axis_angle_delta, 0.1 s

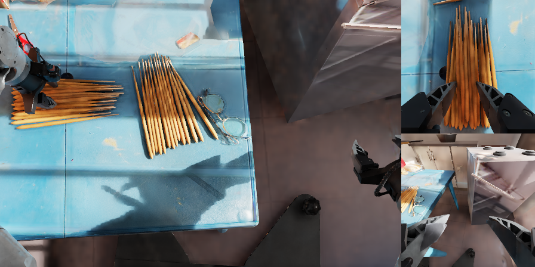R 356 -303 158, 78 22 -59, 25 -97 -3, 79. L 453 408 26, 1 -21 -98, -100 -9 1, 38. Camera 97 30 1099, 26 2 -97, 8 -100 0

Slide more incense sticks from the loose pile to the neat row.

left position: 0.0 0.0 0.0; rotation: -0.59 -0.48 0.65 0.1; gripper: 4.9
